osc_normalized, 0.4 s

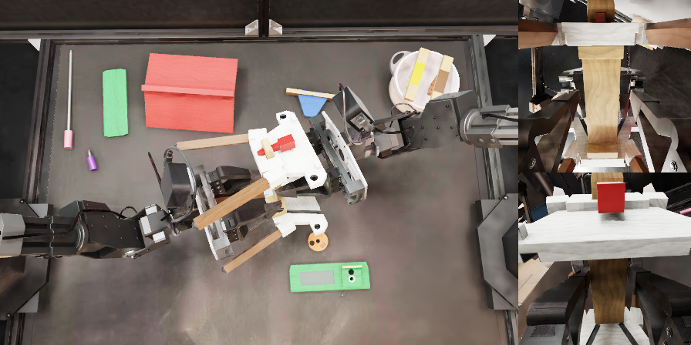R 111 -23 150, -33 94 -1, 86 30 -41, 36. L 96 -8 125, 34 -94 -1, 86 31 -41, 51. Camera 4 -1 705, 20 1 -98, -1 -100 -1

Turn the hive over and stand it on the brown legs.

[0.000, 0.000, 0.000, 0.000, 0.000, 0.000, 1.00, -0.031, 0.080, -0.003, 0.000, 0.000, 0.000, -0.77]
